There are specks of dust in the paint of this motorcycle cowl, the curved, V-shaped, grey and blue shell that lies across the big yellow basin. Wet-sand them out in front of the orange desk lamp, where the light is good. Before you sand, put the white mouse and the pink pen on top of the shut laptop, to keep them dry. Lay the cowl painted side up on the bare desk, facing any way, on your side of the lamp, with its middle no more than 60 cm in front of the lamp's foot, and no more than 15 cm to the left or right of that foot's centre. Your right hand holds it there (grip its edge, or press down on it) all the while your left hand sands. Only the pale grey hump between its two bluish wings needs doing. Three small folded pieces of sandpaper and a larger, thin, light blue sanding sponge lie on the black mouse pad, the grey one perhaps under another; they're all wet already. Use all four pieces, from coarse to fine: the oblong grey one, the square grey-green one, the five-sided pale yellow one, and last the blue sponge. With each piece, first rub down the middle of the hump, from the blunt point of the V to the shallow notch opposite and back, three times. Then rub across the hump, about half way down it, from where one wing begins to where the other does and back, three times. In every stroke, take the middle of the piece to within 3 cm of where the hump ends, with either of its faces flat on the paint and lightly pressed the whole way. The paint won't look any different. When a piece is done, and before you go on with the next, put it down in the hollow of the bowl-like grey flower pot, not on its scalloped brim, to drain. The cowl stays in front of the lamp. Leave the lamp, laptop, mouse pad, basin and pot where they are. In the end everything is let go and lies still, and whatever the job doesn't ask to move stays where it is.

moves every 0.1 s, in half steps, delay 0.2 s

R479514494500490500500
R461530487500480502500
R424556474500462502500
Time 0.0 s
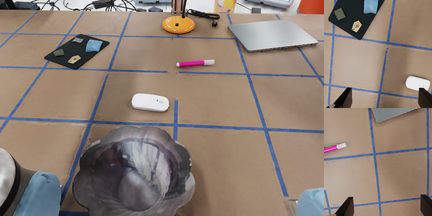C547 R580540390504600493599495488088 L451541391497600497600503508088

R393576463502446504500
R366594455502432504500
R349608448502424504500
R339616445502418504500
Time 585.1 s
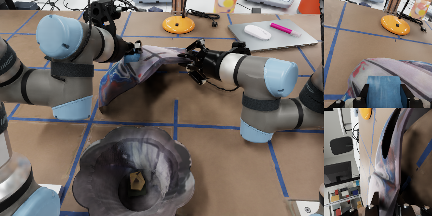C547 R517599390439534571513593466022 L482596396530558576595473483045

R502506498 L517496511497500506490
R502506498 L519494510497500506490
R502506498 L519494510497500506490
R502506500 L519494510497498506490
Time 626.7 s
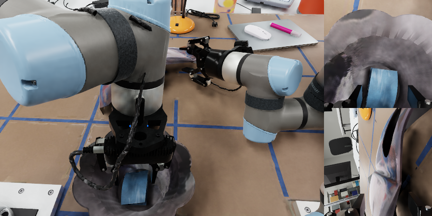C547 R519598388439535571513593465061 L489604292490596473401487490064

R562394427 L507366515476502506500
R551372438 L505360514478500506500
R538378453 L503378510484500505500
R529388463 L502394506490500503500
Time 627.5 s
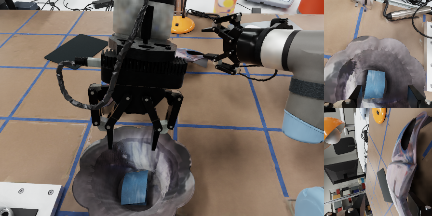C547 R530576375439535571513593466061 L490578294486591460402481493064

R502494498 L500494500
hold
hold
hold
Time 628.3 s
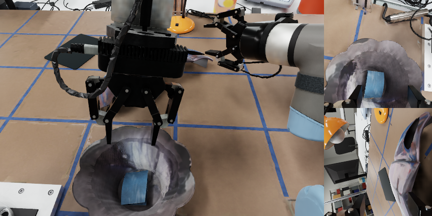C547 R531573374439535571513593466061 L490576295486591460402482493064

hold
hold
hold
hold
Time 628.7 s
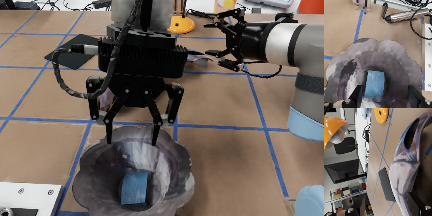C547 R531573374439535571513593466061 L491576295486591460402482493064

hold
hold
hold
hold
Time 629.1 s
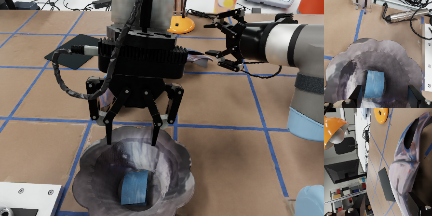C547 R531573374439535571513593466061 L490576295486591460402482493064

done
